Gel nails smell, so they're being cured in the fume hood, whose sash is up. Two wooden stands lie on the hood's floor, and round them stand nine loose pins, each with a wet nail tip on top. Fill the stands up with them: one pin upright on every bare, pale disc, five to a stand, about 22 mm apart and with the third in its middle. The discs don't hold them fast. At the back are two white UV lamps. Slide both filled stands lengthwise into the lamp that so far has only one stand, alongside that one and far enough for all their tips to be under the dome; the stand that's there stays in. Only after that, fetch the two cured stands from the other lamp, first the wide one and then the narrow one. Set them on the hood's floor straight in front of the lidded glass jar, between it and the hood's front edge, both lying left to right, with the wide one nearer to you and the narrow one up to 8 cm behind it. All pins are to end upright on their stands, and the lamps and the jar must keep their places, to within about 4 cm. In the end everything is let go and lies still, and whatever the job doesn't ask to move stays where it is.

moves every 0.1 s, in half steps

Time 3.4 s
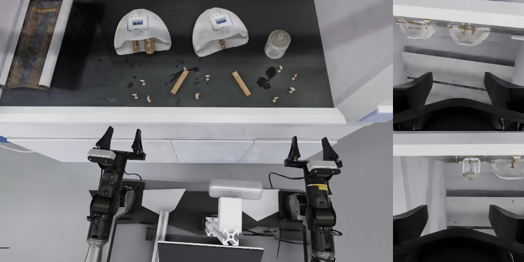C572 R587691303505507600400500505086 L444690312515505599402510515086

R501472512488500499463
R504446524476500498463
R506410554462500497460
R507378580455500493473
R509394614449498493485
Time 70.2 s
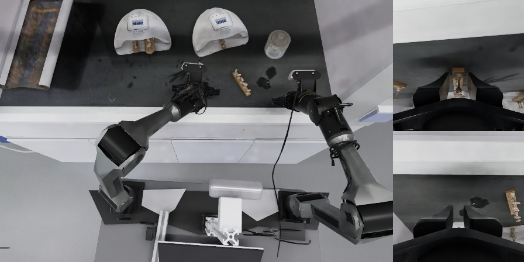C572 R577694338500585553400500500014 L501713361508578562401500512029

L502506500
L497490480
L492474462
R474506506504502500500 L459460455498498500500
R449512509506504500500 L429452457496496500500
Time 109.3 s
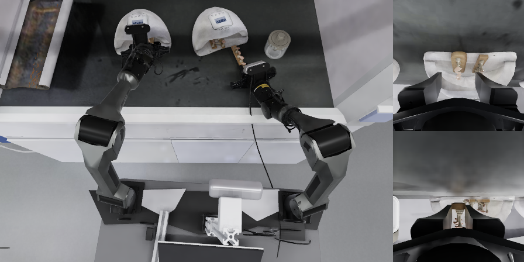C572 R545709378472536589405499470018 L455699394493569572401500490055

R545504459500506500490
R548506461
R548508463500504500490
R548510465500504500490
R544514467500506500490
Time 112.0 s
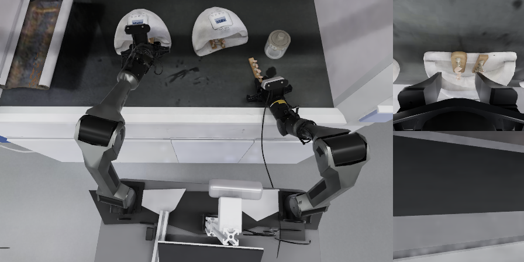C572 R559713367477535591403500475029 L455699394493569572401500490055

R498504498
R498504498
R498478494
R499452490
R495426488
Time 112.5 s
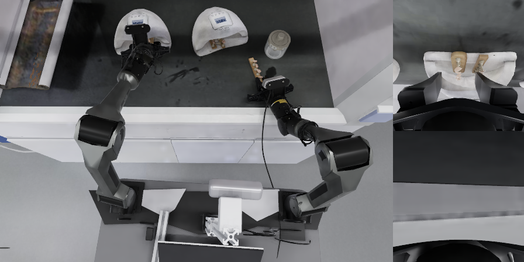C572 R560709366478535591403500476029 L455699394493569572401500490055

R491414491
R451430515498496500500
R416452536498494502500
R389470549498494500500
R381484554498494500500
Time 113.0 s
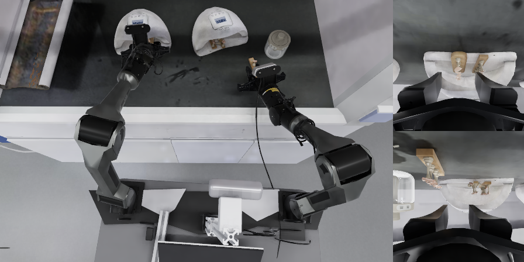C572 R546697372475534590404500473029 L455699394493569572401500490055

R382496558498494498500
R382498560498492500500
R406504556498494500500
R427508553
R449512551
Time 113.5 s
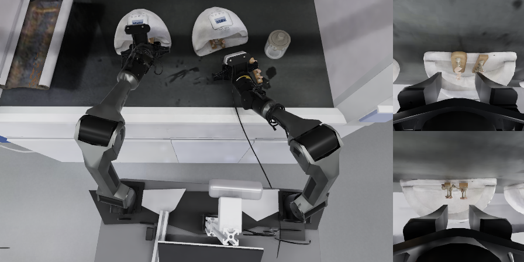C572 R526701384473536589404499471029 L455699394493569572401500490055

R461512553
R467510554
R469508554502494500500
R475508550502494500500
R481506545
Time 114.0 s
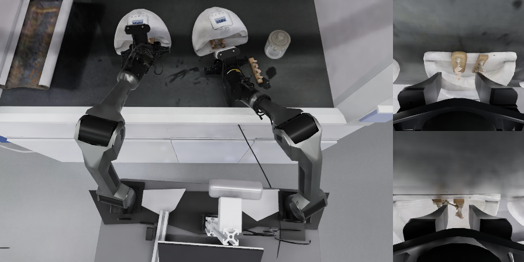C572 R521710395472537589405500470029 L455699394493569572401500490055

R488492529
R493478514
R496466506504496502500
R496460504506496502500
R498460504506496502500
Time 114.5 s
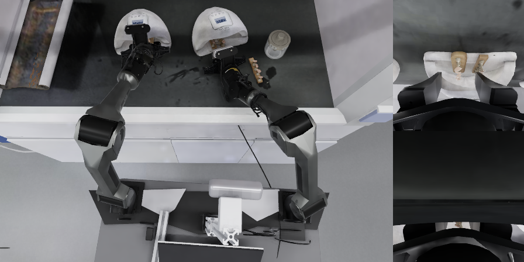C572 R520713397472538588405500470029 L455699394493569572401500490055

R498460504
R498464502
R498470500
R498478500
R500488500
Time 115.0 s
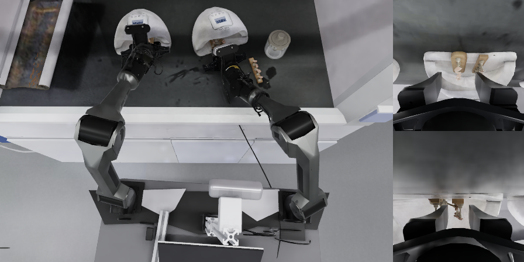C572 R520709397470535589405500468029 L455699394493569572401500490055

hold
hold
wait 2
R497504508
R495506516
R493506520
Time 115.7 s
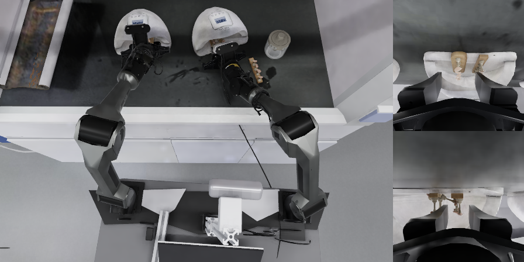C572 R519707399470534589405500468029 L455699394493569572401500490055

R493516520
R495520518
R495520518
R497518516
R497518514
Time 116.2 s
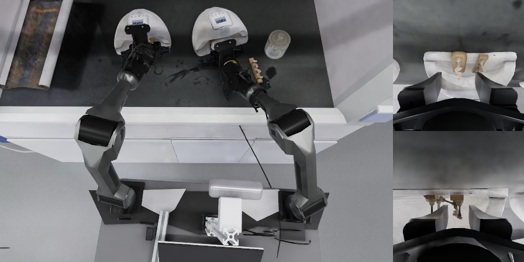C572 R518708402470534589405500468029 L455699394493569572401500490055

R497518512
R499520510
R498518506
R500514502
R500512500
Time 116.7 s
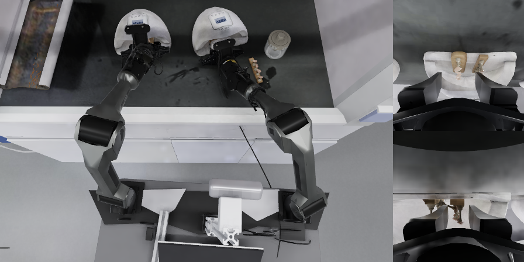C572 R517709404470534589405500468029 L455699394493569572401500490055

R500510500
R500510500
R500510500
R500506500
hold
hold
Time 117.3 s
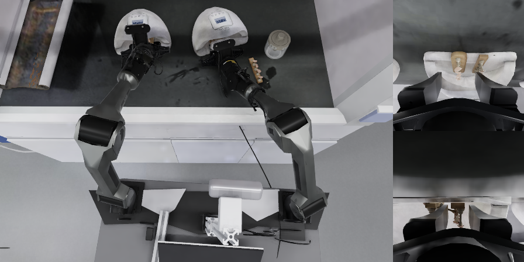C572 R517711404470535589405500468029 L455699394493569572401500490055

hold
R500500500500502500490
R500500500500502500490
R498500500500500500494
hold
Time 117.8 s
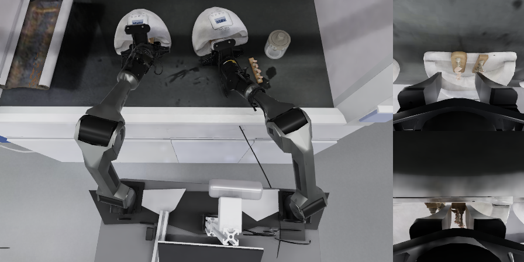C572 R518711404471535589405500469020 L455699394493569572401500490055

hold
hold
hold
hold
R498500500500500500489
R498500500500500500489
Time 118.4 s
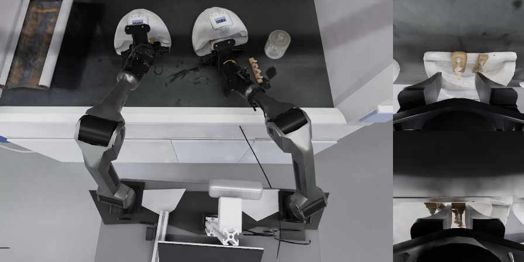C572 R518711404471535589405500469018 L455699394493569572401500490055

R500498496500500500491
R499496492500500500491
R503498488500500500492
R505498484
R507498482
R507498482
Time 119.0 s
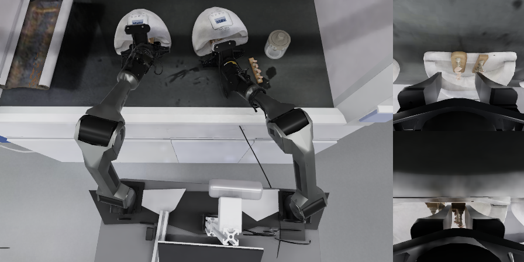C572 R518711402471536589405500469018 L455699394493569572401500490055

R509498481
R509498481
R509498481
R507498482
R507498482
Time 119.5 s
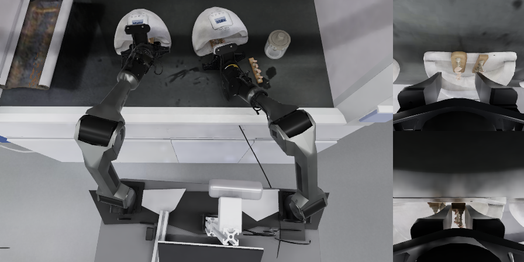C572 R519711400471536589405500469018 L455699394493569572401500490055

R509498481
R509498481
R509498481
R509498479
R510496475
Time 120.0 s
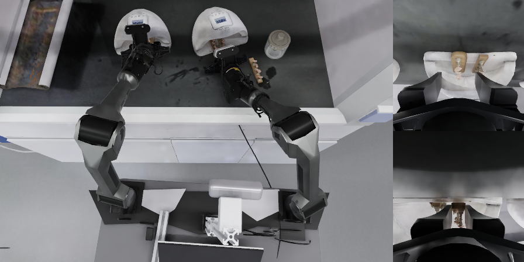C572 R520711396471536589405500469018 L455699394493569572401500490055

R512496469
R514494467
R513494461
R513494459
R515494451
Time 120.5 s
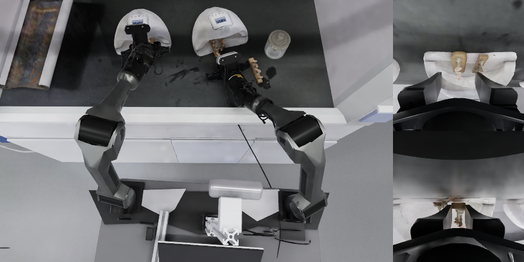C572 R523711388471537588405500469018 L455699394493569572401500490055

R517494447
R516496443
R516496443
R504494446504502500490
R492496446
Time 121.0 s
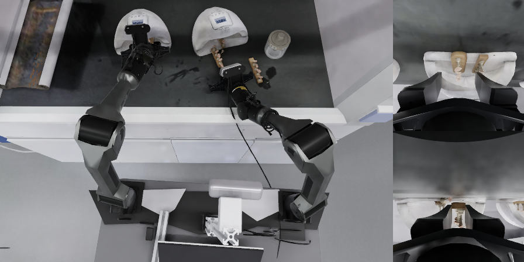C572 R524710376470537588405500468018 L455699394493569572401500490055

R471496460502504502490
R458500473502506500490
R449500483502506500490
R445500490502508498490
R443504494502508498490
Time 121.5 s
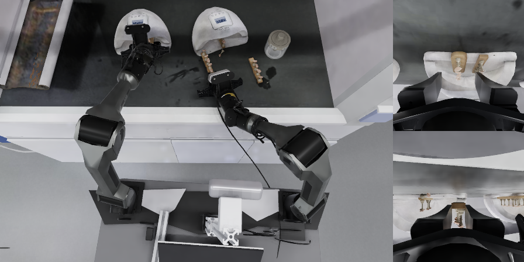C572 R513708370471536589405498470018 L455699394493569572401500490055

R445512494502508496490
R445514492500506496490
R445512492500506494490
R443512492500506494490
R443512492502506494490
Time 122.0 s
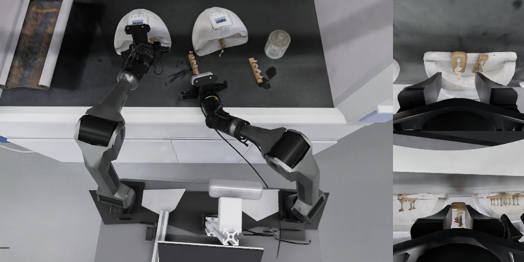C572 R501707369474536590404497473018 L455699394493569572401500490055

R447516491500504494490
R451518491500502494490
R465524492500500494490
R482530497502500494490
R494526500502500494490
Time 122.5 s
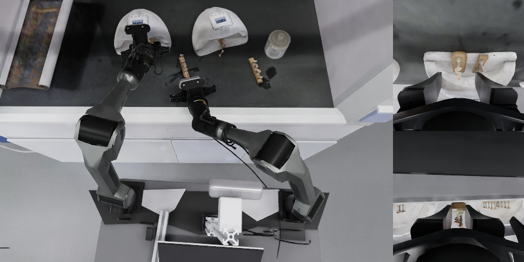C572 R492710367476536590403498476018 L455699394493569572401500490055

R498518500
R496510500
R496506500
R496508500
R496508500502496496490
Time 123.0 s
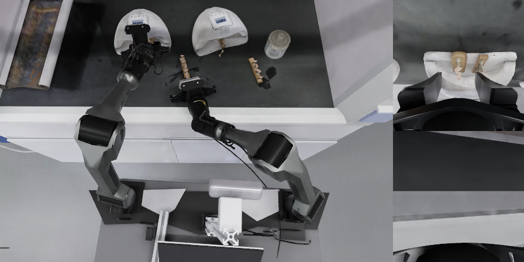C572 R492711367477536591403498476018 L455699394493569572401500490055

R496506500
R496504498
hold
hold
hold
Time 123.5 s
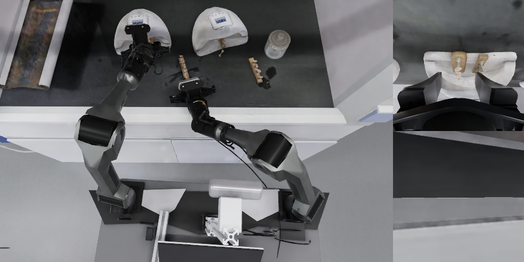C572 R491711367476535591403500475018 L455699394493569572401500490055

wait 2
R502506500
R502508498
R500510498
R500510498
R500506500
